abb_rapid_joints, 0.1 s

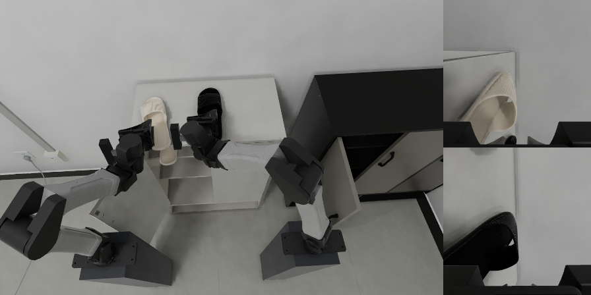R joints 53 116 76 13 49 -68, 419 -41 88, 96 1 -29, 29 -1 96, 31. L joints -29 83 33 33 -34 -98, 397 186 79, 96 11 -26, 26 0 97, 30. Camera -136 -44 827, 50 -2 -87, -5 -100 -1
T_ROB_R: MoveAbsJ [52.9,115.7,75.6,13.2,49.3,-68.3], vmax, fine, tool0;
T_ROB_R: g_MoveTo 30.5;
T_ROB_L: MoveAbsJ [-29.1,83.4,32.8,32.6,-33.9,-98.4], vmax, fine, tool0;
T_ROB_L: g_MoveTo 30.3;

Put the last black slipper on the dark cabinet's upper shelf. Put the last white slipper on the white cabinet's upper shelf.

T_ROB_R: MoveAbsJ [52.6,116.3,77.2,10.1,48.7,-68.7], vmax, fine, tool0;
T_ROB_R: g_MoveTo 30.7;
T_ROB_L: MoveAbsJ [-28.4,84.1,33.7,32.8,-32.8,-98.8], vmax, fine, tool0;
T_ROB_L: g_MoveTo 30.1;
